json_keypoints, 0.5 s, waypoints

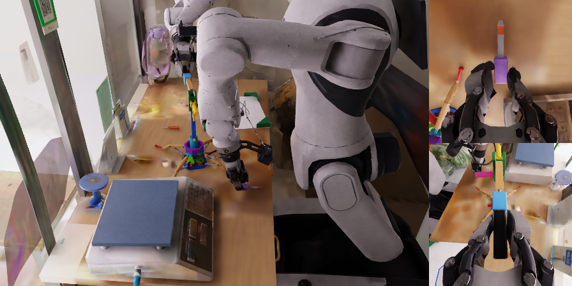R 427 -154 288, -20 84 -50, 97 25 4, 20. L 227 141 47, -26 1 -96, 1 100 0, 19. Camera 245 1013 825, 6 -81 -58, -100 -7 0
{"right": {"points": [451.3, -255.4, 347.8, 407.7, -159.2, 287.5, 446.5, -149.1, 288.9]}, "left": {"points": [258.5, 139.6, 163.2, 227.3, 160.2, 47.5, 226.7, 121.0, 47.3]}}

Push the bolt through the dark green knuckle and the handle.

{"right": {"points": [451.2, -255.7, 347.7, 415.7, -157.3, 287.7, 438.2, -151.5, 288.6]}, "left": {"points": [260.5, 141.0, 183.7, 229.4, 150.1, 67.6, 229.0, 126.2, 68.3]}}
